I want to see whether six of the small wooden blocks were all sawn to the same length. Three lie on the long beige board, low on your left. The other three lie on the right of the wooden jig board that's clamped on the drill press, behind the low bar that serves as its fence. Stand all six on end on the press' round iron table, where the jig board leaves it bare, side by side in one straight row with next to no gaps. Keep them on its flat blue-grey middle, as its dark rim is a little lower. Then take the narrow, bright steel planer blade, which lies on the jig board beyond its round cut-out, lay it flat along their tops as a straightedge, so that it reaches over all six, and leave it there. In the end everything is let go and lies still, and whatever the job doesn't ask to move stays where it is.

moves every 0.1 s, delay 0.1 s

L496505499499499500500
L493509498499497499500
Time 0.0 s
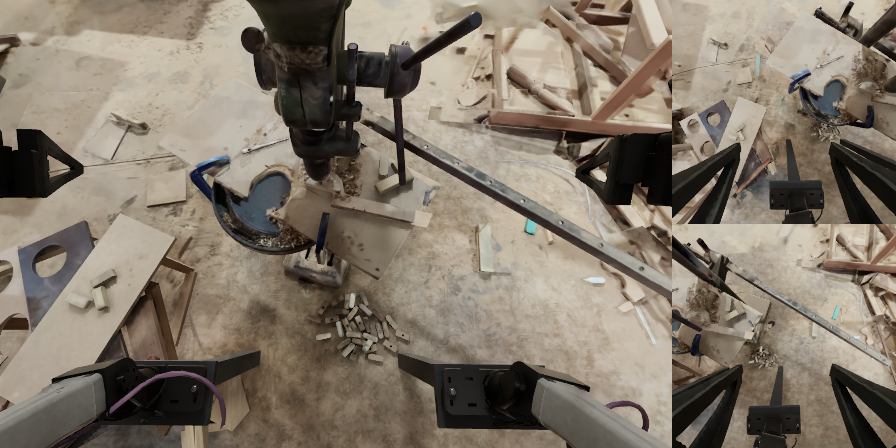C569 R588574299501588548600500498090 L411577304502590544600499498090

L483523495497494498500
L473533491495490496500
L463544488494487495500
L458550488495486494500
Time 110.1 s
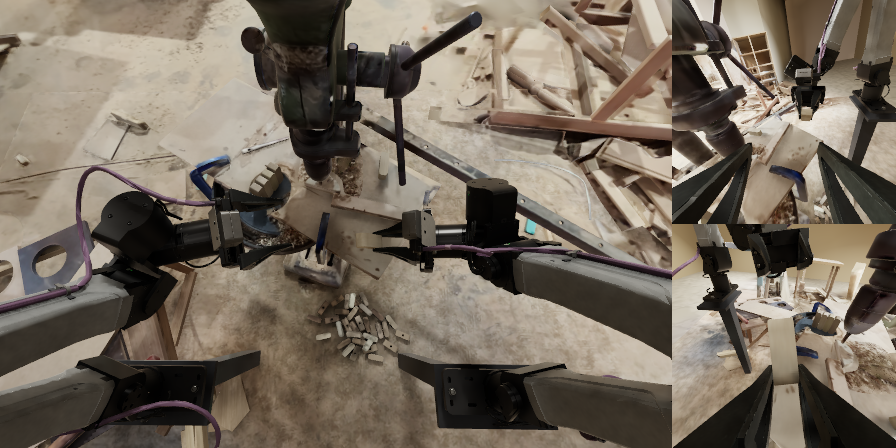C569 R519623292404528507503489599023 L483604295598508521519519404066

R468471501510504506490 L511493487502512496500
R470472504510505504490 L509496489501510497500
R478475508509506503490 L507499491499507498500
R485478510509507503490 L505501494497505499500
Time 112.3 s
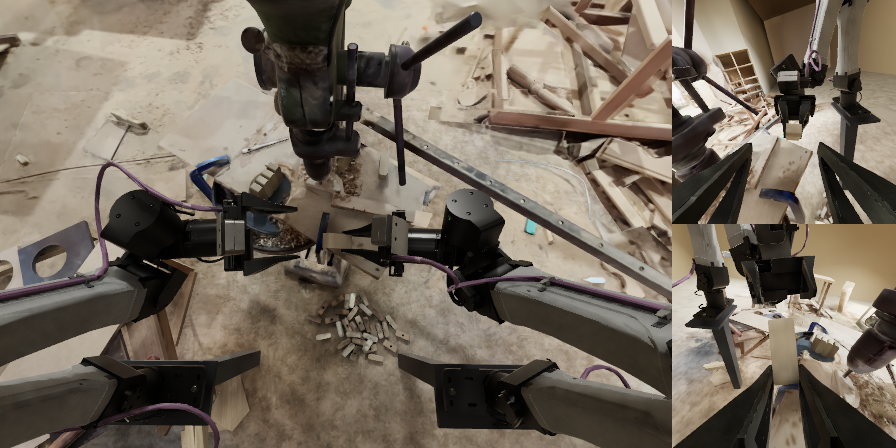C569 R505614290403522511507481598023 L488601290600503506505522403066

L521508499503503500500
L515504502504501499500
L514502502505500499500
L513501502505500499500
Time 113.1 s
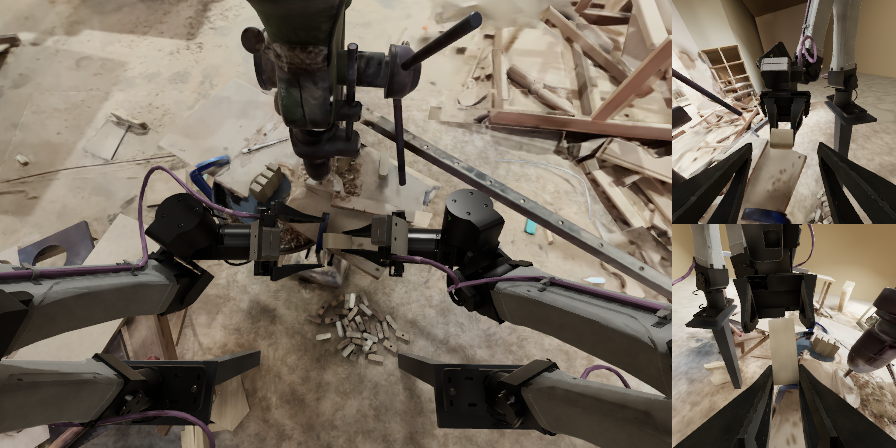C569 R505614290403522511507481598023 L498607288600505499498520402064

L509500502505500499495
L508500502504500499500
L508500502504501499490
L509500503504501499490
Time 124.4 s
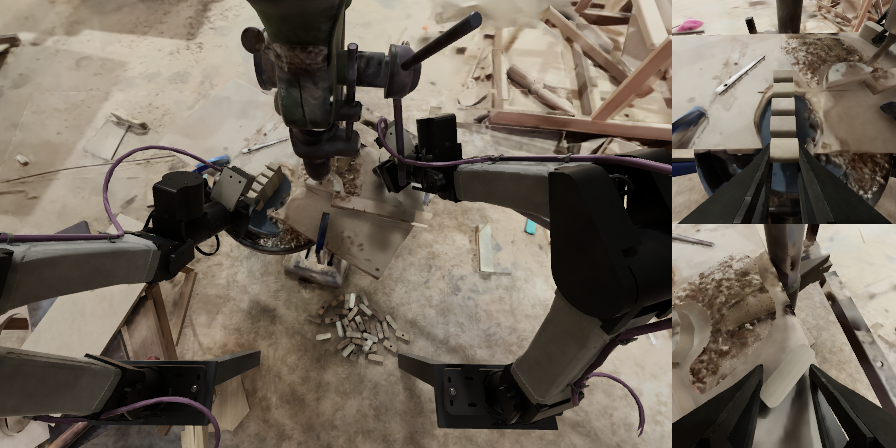C569 R530647348457574553578500563047 L458643324542564565584500446023

R501500499500500499489 L500502499
R500500499500500499489 L500502499
R501500500500500499494 L499502499
L499502499
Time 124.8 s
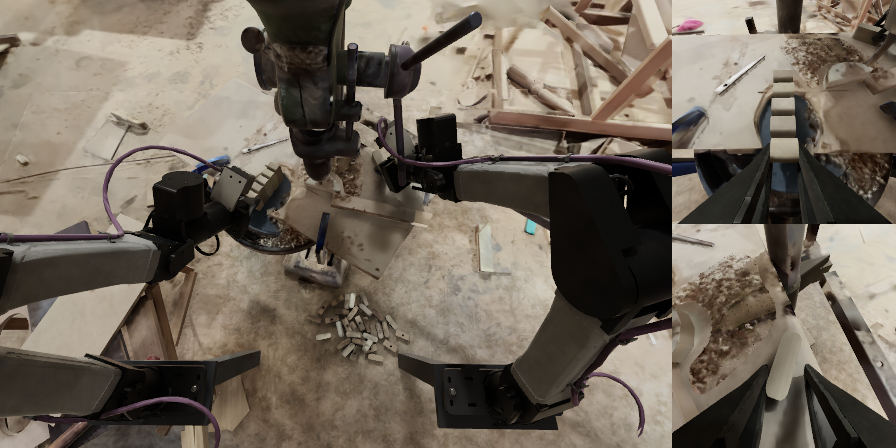C569 R530647348457574553578500563036 L458643324542564565584500446023

L499502499
hold
R501500500499500500490
R501500500499501500490
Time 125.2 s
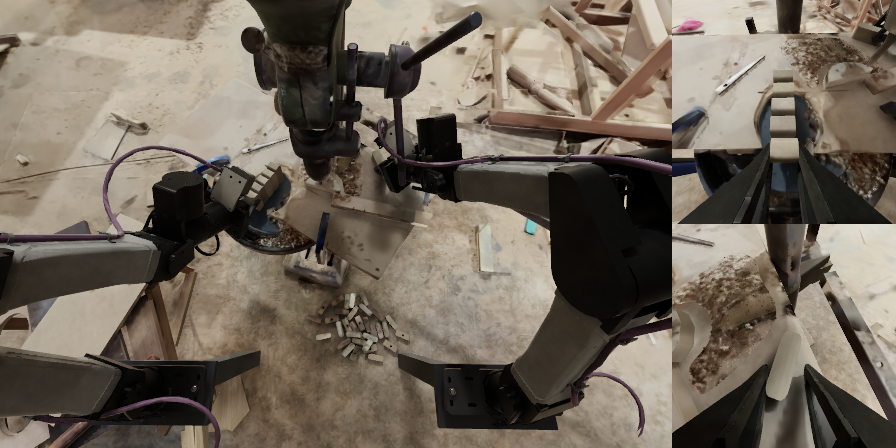C569 R530647348457574553578500563034 L458643324542564565584500446023

R501500499499501500494
hold
hold
hold
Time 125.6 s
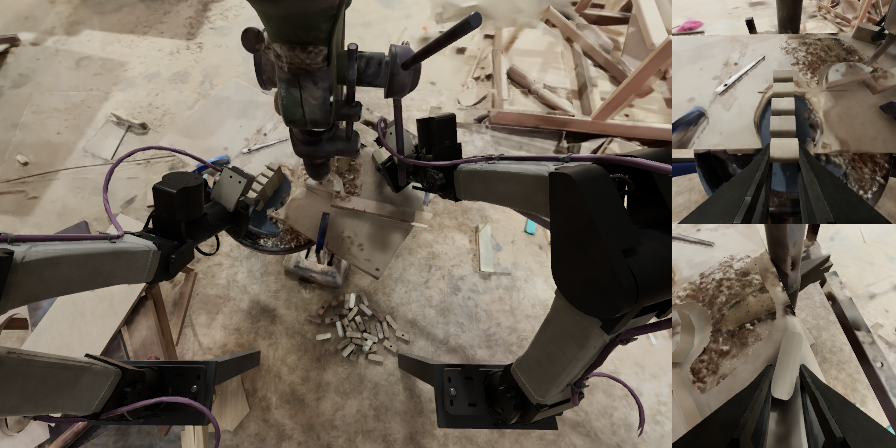C569 R530647348457574552578500563027 L458643324542564565584500446023

R501500500500501500490
R500500500500500500490
R500500500500500500493
R500500500500500500494
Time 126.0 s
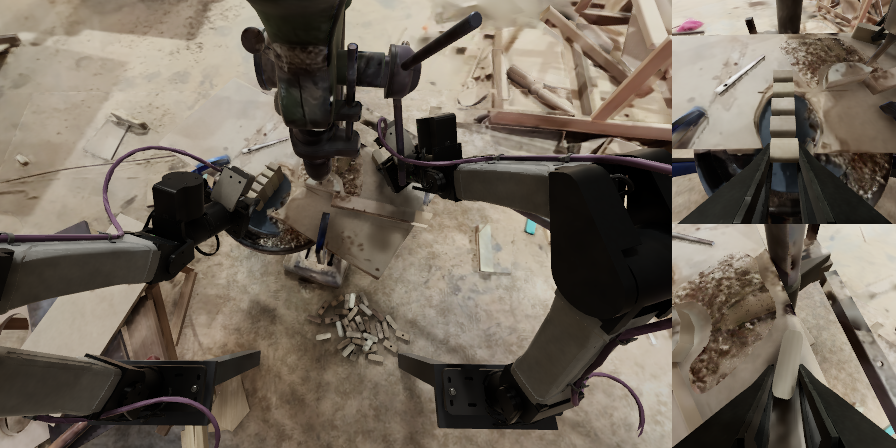C569 R530647348458574552578500563023 L458643324542564565584499446023

R500500500500500500494
R500500500500500500504
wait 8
R500500500500500500490 L499501499499499501521
L499501499499499501521
L499500501500499500514
L503482515508499498500
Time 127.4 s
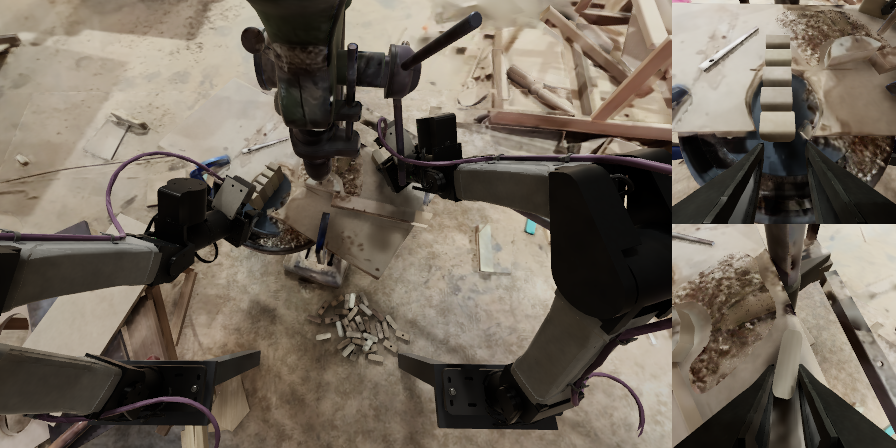C569 R530647348458574552578500563023 L456649319540571558584496446042

L504476521511499497500
L505476521511499497500
L504477519511499498500
L503481515509499498500
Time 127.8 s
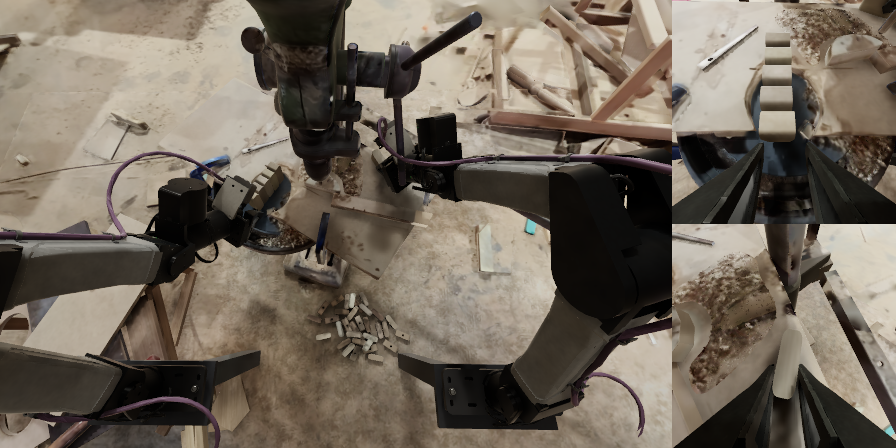C569 R530647348458574552578500563023 L457647321540569560584497446042

R500495501501500500490 L501481509507499499500
R499489502503500501490 L500480506507499499500
R501475501505501501490 L493473494508498498500
R503462500508501502490 L487470481509497497500
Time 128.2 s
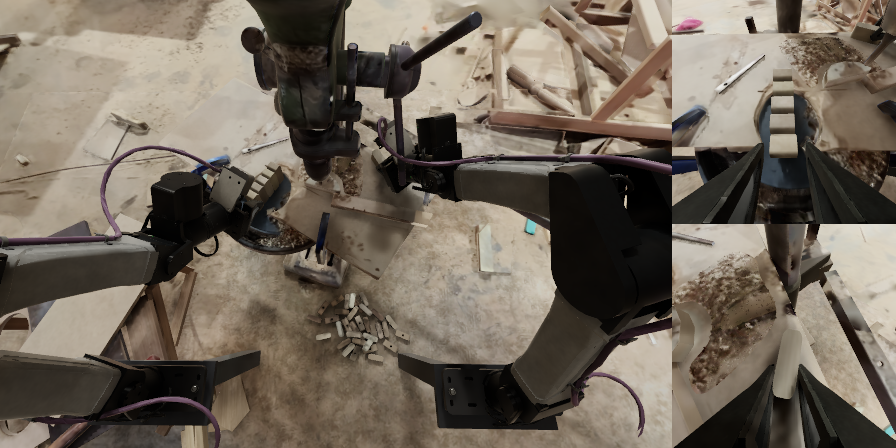C569 R530647348458574552578500563023 L458641324542563566584500446042

R513450491509498503490 L496472469502495488507
R522445483508496504490 L508477467494493478507
R536457470502488504490 L523486471486493469511
R549471461496481504490 L532494469479494464508
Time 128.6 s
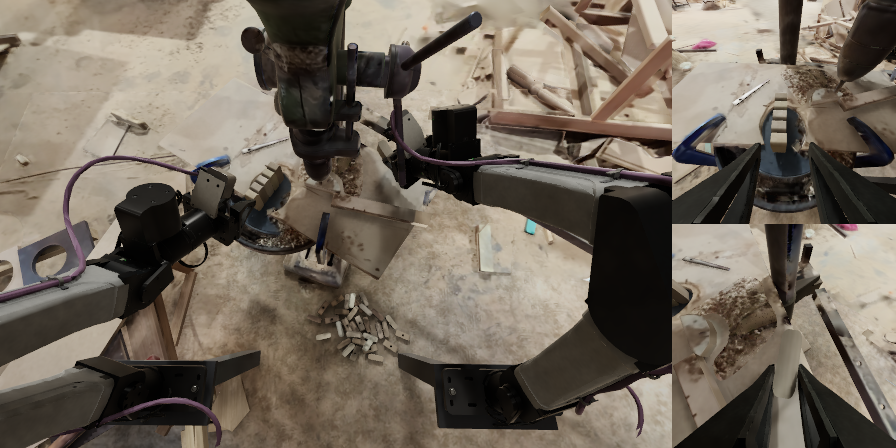C569 R534634346456569557577497564023 L458628318546551572586492450050

R539482443492475504490 L537499469475494462510
R521488427489470505490 L537496471475494460507
R491486412489468506490 L537492473474494460508
R471482406489468508490 L537490474473494460505
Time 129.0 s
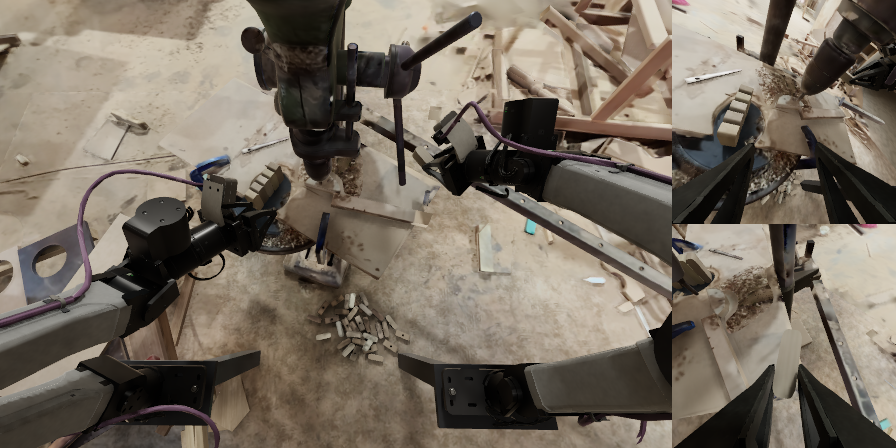C569 R550627334447571546567502574023 L469625310561546565579453459062

R460482405490472508490 L538489475472495461500
R455482409490475508490 L538490475470496462500
R452485415491478508490 L536494476468498464500
R454486422491481508490 L535497477466499465500
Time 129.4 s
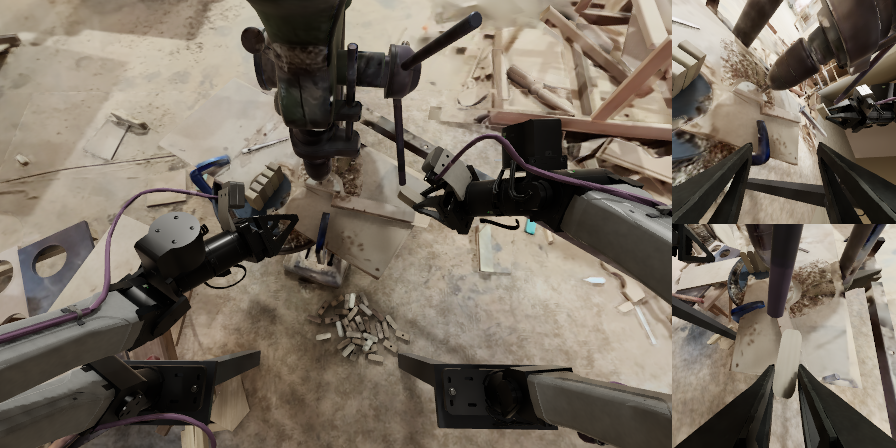C569 R539622309435572524545511589023 L482620303574534558555420477065

R457490436491485507490 L532499478467500468500
R459493448491489507490 L530497479469501471500
R464498469492494506490 L525497483474501475500
R468502484494498505490 L520497486478501479500
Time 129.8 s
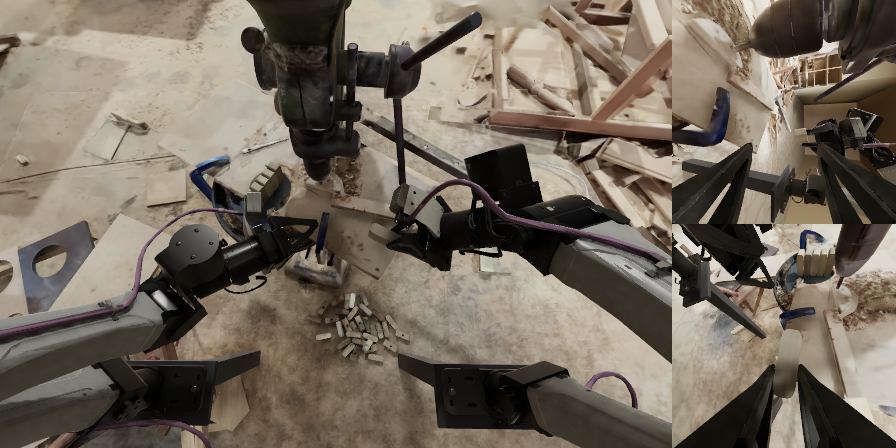C569 R525619291429570508528517594022 L492618297584526548528404503065

R476501496496500504490 L514499490484500485500
R482504501497501503490 L509499492488500489500
R491504501498502502490 L505501495492500493500
R495501501 L502505497494500497500
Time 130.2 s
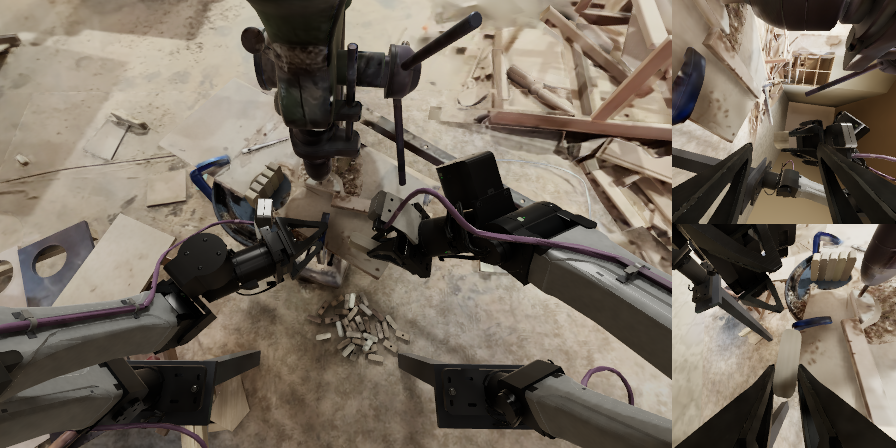C569 R517619289427569505526521594022 L497616294588518545512402517065

L500508497496500500500
R499501498 L500509497497500501500
R500502496 L500510497497501501500
R500502496 L499510497497500501500
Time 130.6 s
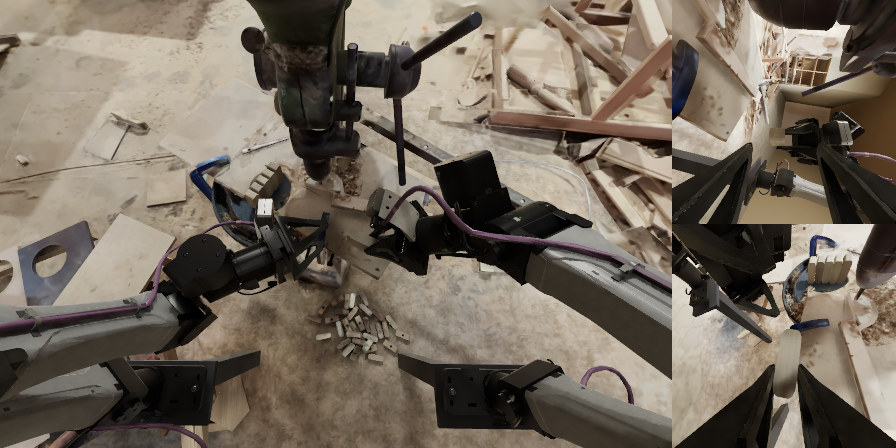C569 R516619290427568506527520594022 L497615294588517545509402518065

R500502496 L499510497497500502500
R499500496 L499507497
R499499498 L499505498
R499499498 L498505499
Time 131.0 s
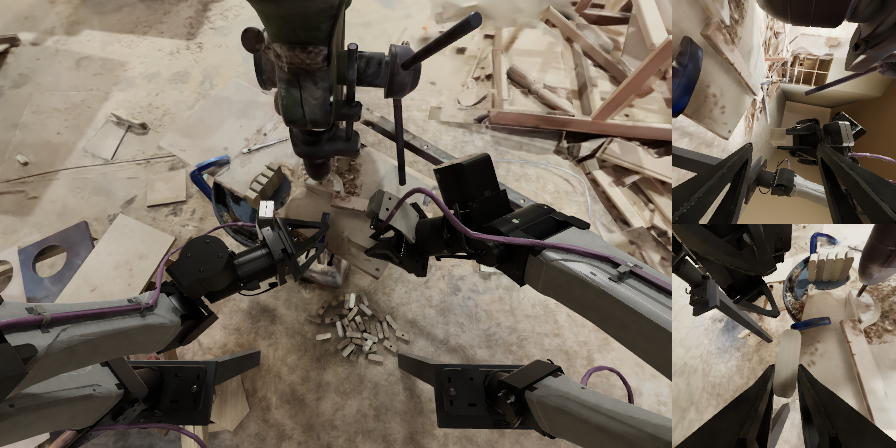C569 R517620289427568506528521594022 L498617293588518544510402520065

R500498499 L499504499
R500498499 L499503500
R499498499 L499503500
R499498499
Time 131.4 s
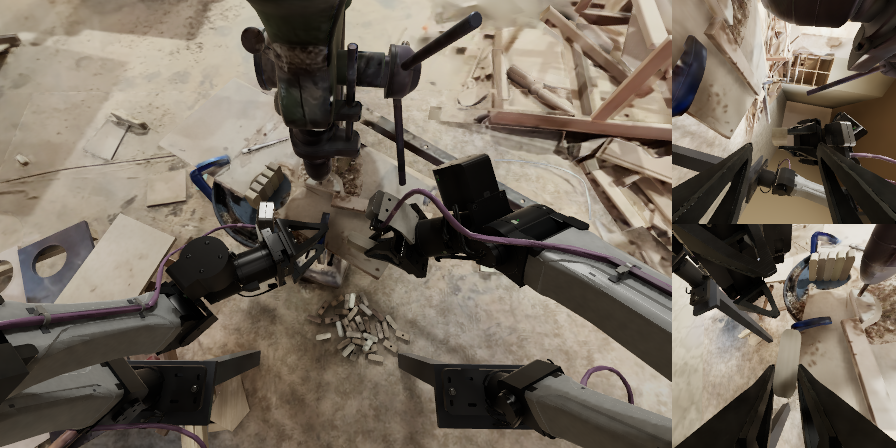C569 R517620289427568506527522594022 L497617293588519544510403521065

R500498499
R500498500
hold
hold
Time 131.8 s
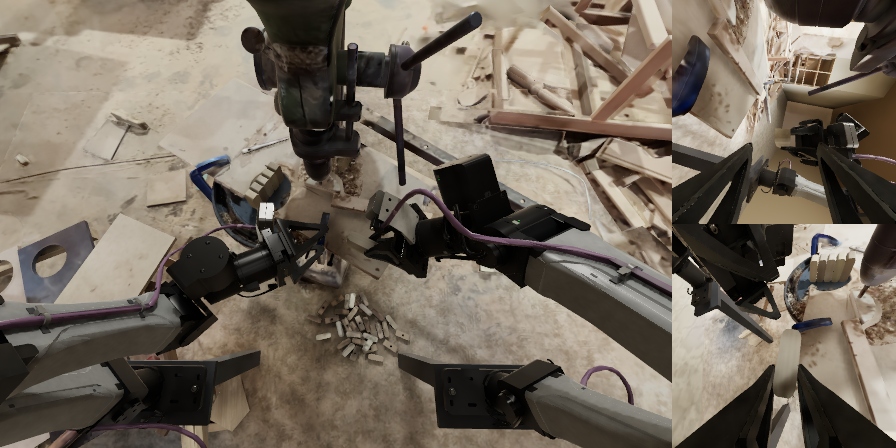C569 R516620289427568506527522594022 L497618293588519544511403521065

hold
L505500500500501500500
L509501500
L517503500500503500500
L524502501500503500500
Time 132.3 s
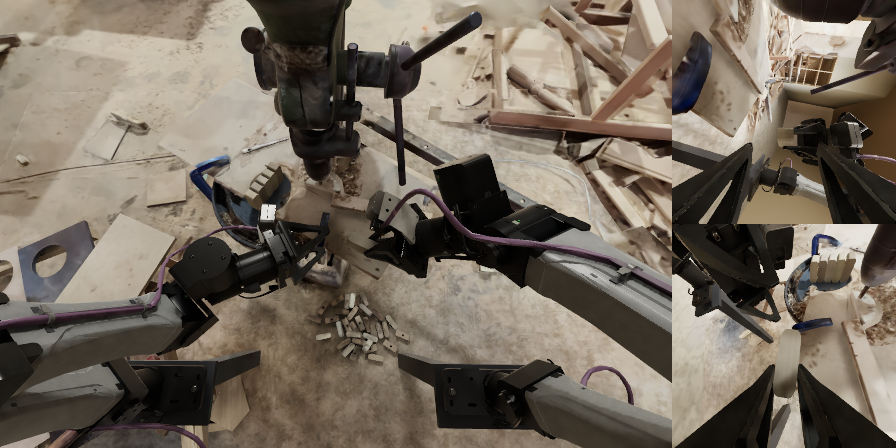C569 R516620289426567505527522594022 L498619292588521542512403522065

L520497504
L519496504502501498500
L516498504501501498500
L517499504
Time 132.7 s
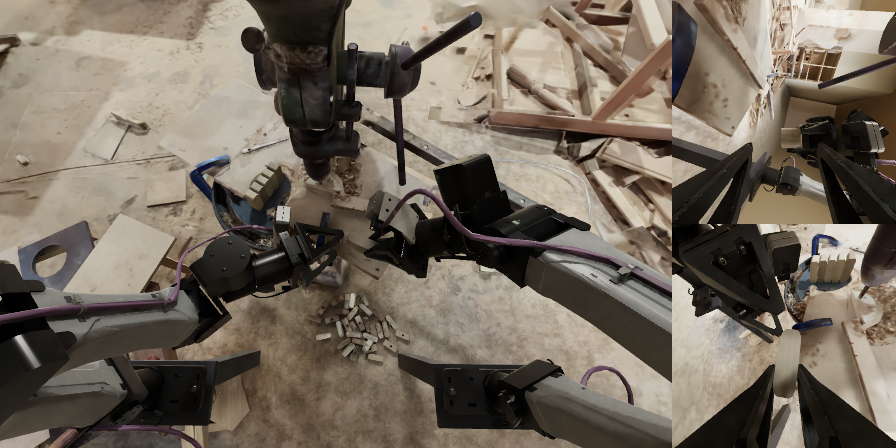C569 R516620289426567505527522594022 L504621291589522539514403522065

L513494504502501498500
L512491505503500497491
L512491505503500497491
L513493504502501498495
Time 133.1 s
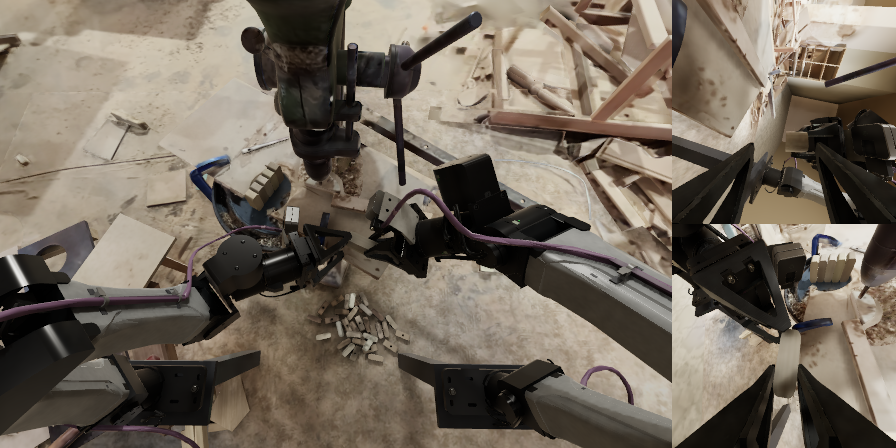C569 R516620289426567505527522594022 L507622291590523538515404523060

L512493504502501497500
L512493505502501497490
L512496504501501498490
L510494503502501498495
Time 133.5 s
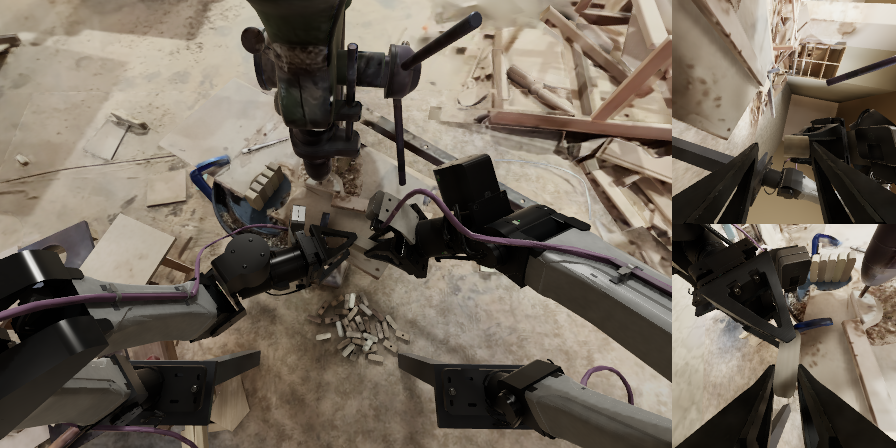C569 R516620289426568505527522594022 L510623292590523537515404522051

L507492503502500498500
L505494503
L505494503
L504494503
L504494503
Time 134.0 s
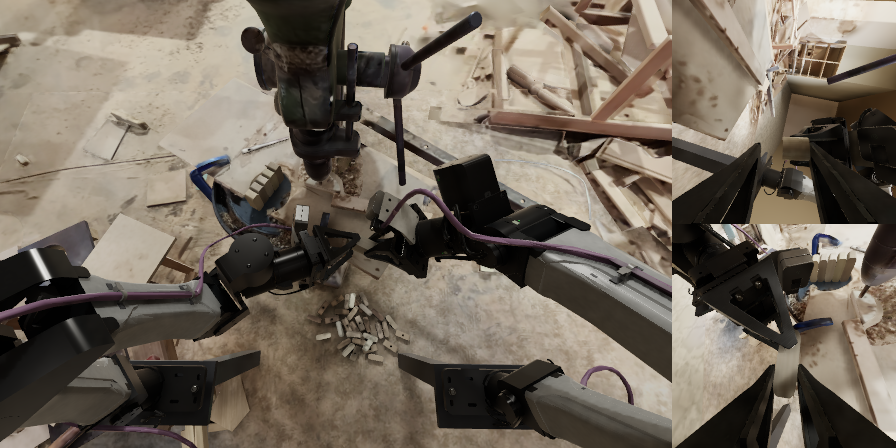C569 R516620289426568505527522594022 L511623292591522536515404522048

L503495503
L502497502
L501498501
hold
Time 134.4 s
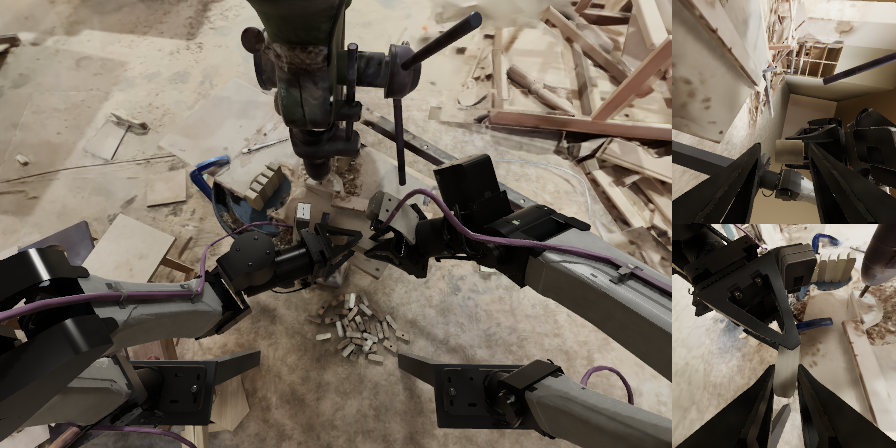C569 R516620289426568505527522594022 L512621292591521537514403521048

hold
L501500500500500499465
L500500500500500499465
L500500500500500499482
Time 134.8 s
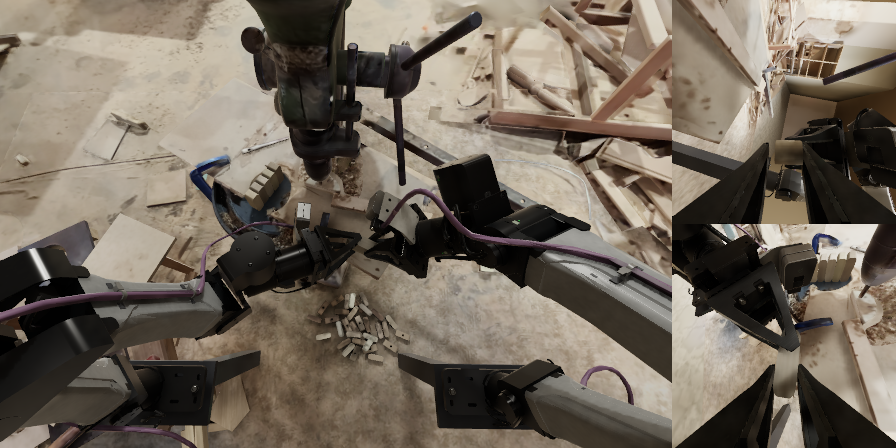C569 R516620289427568505527522594022 L512621292591520537513403521027

L499502500499500500491
L499502500499500500491
L499502500500500500491
hold
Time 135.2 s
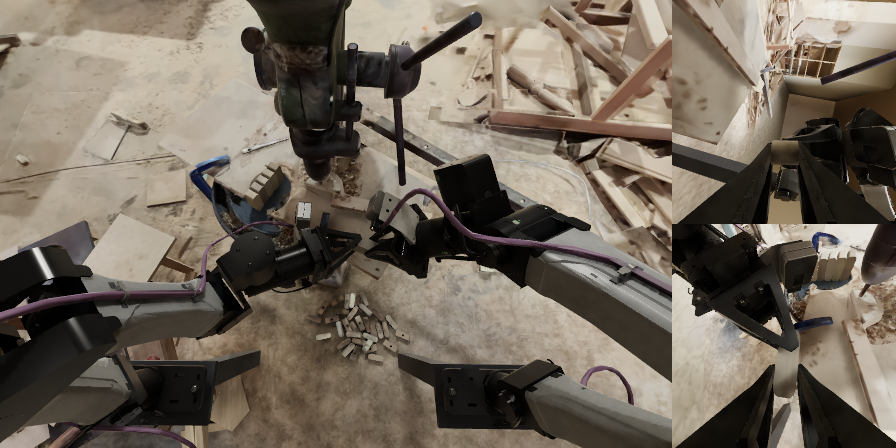C569 R517620289427568505527522594022 L512621292591519537513403520023

hold
hold
hold
R499499501500500500515 L499502499
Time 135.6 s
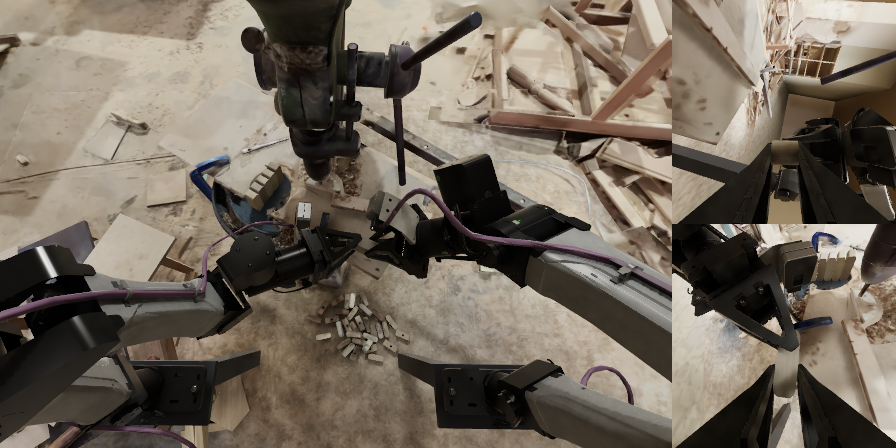C569 R517620289427568505527522594022 L512621293591519537512403520023

R499499500500500500515
R499499500500500500512
hold
hold
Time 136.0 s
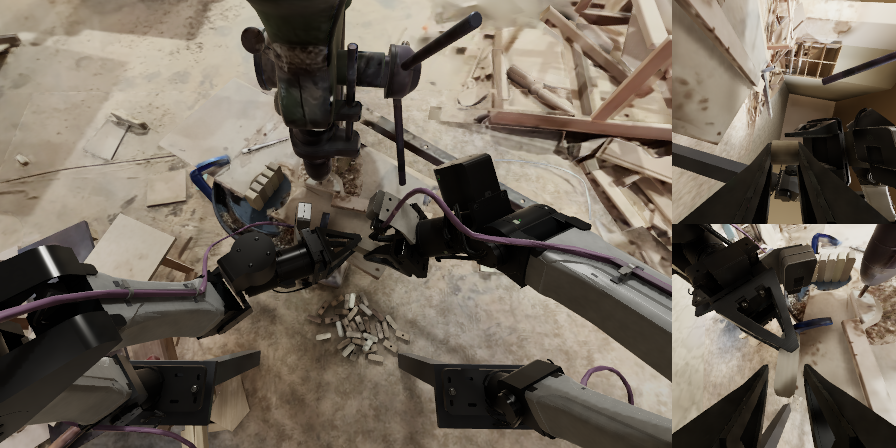C569 R516620289427568505527522594036 L512621292591520537513403521023

hold
R501499500 L494498500500499500490
L488497500
R504497500501501500500 L473494500502497503490
R506496499502502501500 L459487504506495505490
R510493498504503501500 L452483508513498511490
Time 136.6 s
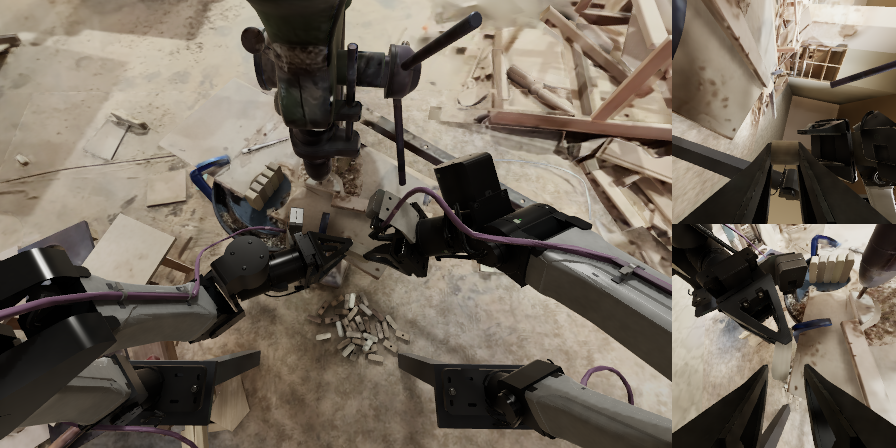C569 R516619289426567506527521594036 L506624292589524539516404523023

R512491497504504502500 L452487510518503517490
R516493496504505501500 L453496509519506524490
R517496495504506501500 L453506504518508528490
R519497495504506501500 L453511500517510530490
